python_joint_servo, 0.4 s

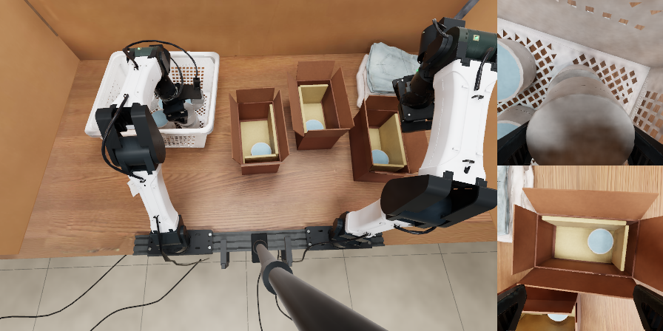R joints -16 94 107 -92 16 74, 286 -377 276, 10 -33 -94, -99 1 -11, 90. L joints 4 126 110 -74 7 81, 424 251 92, 0 -13 -99, -98 -20 3, 72. Camera -27 33 790, 34 -1 -94, -3 -100 0
right.servo_j([-0.275, 1.647, 1.870, -1.598, 0.283, 1.289])
right.gripper.move(0.090)
left.servo_j([0.065, 2.195, 1.913, -1.300, 0.128, 1.421])
left.gripper.move(0.072)

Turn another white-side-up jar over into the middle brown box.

right.servo_j([-0.230, 1.756, 2.052, -1.629, 0.053, 1.292])
right.gripper.move(0.091)
left.servo_j([0.054, 2.099, 2.087, -1.354, 0.224, 1.224])
left.gripper.move(0.030)
